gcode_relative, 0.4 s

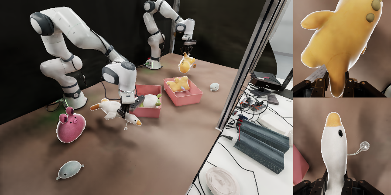R 508 -423 126, -17 -3 -99, 16 -99 0, 31. L 345 616 220, 1 0 -100, -64 -77 -1, 33. Camera 1042 -820 724, -54 61 -58, 75 66 0

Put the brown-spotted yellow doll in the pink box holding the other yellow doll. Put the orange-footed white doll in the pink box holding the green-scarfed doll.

T1 G91 G1 X0.0 Y1.8 Z54.1 A0.0 B0.0 C0.0 S0.0
T2 G91 G1 X5.3 Y-11.1 Z21.2 A0.0 B0.0 C0.0 S0.5
